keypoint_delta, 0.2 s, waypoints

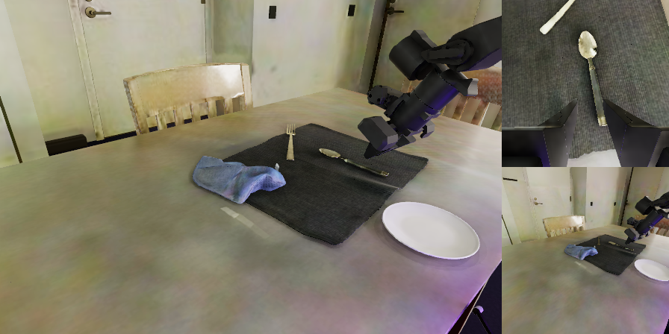R 261 278 596, -35 88 33, 79 8 61, 31. Camera 331, 2 47 88, 100 -3 0

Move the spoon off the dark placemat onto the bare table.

R497501509503503497501501499
